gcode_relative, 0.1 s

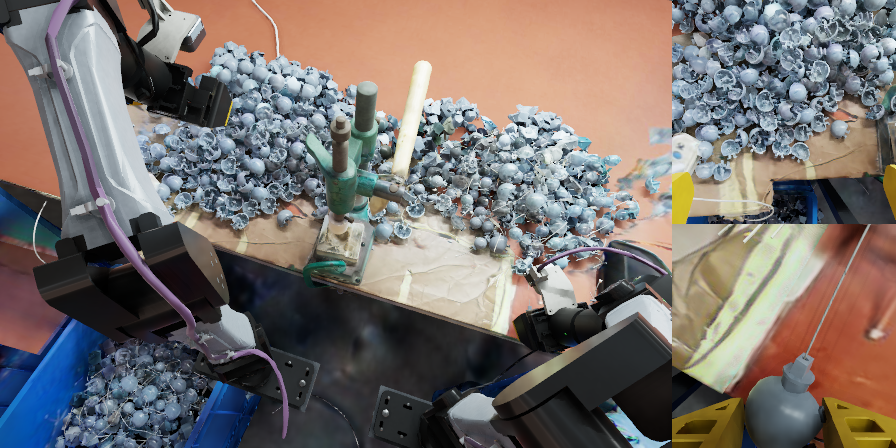R 219 -285 35, 24 17 -95, 55 -84 -1, 34. L 279 326 313, 48 0 -88, -1 -100 -1, 93. Camera -35 1 702, 44 14 -88, 31 -95 0

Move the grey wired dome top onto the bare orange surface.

T1 G91 G1 X0.4 Y0.1 Z-2.8 A0.0 B0.0 C0.0 S30.3
